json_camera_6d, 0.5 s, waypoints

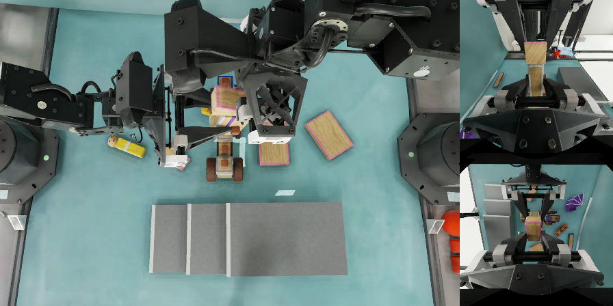R 24 -71 429, -26 21 94, -5 -98 20, 31. L -12 -56 492, 97 -1 25, 6 98 -20, 31. Camera 668, 1 -21 -98
{"right": {"position": [0.024, -0.071, 0.429], "rotation": [-0.965, -0.001, -0.261, -0.053, -0.979, 0.198], "gripper": 0.031}, "left": {"position": [-0.012, -0.056, 0.492], "rotation": [0.243, -0.205, -0.948, 0.058, 0.979, -0.197], "gripper": 0.031}}

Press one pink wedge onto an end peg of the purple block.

{"right": {"position": [0.024, -0.068, 0.439], "rotation": [-0.971, -0.002, -0.240, -0.048, -0.978, 0.201], "gripper": 0.000}, "left": {"position": [-0.010, -0.058, 0.484], "rotation": [0.219, -0.209, -0.953, 0.058, 0.978, -0.201], "gripper": 0.000}}
